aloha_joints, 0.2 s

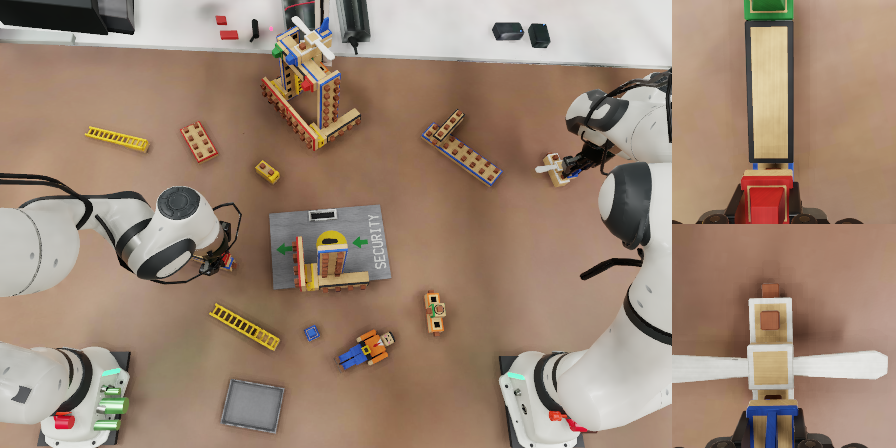R joints 20 30 -38 -117 26 138 -47, 555 -712 70, 0 0 -100, 22 -98 1, 31. L joints -16 0 -32 -155 -2 153 -119, 287 240 74, -1 -1 -100, 96 -27 0, 31. Camera -12 -4 1117, 35 -4 -93, 0 -100 4
[-0.274, -0.004, -0.558, -2.700, -0.029, 2.675, -2.078, 0.34, 0.357, 0.529, -0.665, -2.049, 0.460, 2.415, -0.822, 0.35]

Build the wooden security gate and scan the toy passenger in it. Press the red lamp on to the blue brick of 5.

[-0.274, -0.008, -0.558, -2.697, -0.024, 2.671, -2.081, 0.00, 0.356, 0.528, -0.663, -2.046, 0.461, 2.414, -0.825, 0.00]
